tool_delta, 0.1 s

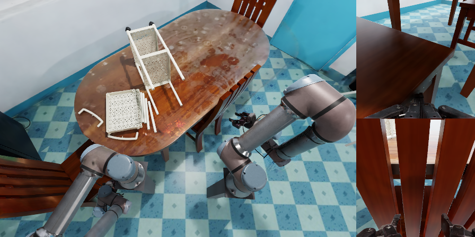R 410 1061 573, -59 50 63, 73 1 68, 64. L -447 1399 205, 7 65 76, 100 0 -9, 0. Camera 1021, 1 89 46, 100 -2 0

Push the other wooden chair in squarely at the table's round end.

R500500500500500500499 L514497514498503501501
